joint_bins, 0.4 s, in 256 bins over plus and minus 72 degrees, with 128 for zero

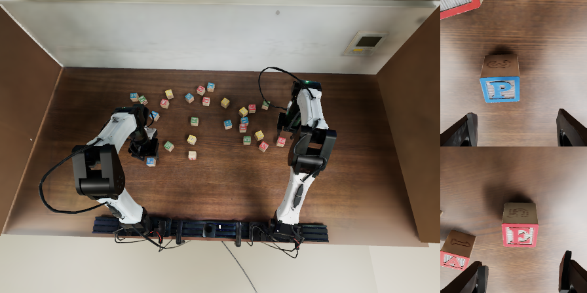R joints -8 132 112 -87 -3 6, 381 -296 74, -26 9 -96, -23 -97 -3, 55. L joints 2 105 71 -71 1 2, 262 258 67, -27 -3 -96, 5 -100 2, 56. Camera -9 -43 933, 36 2 -93, 4 -100 0

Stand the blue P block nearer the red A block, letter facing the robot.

128 128 128 128 128 128 140 128 127 127 128 128 128 139
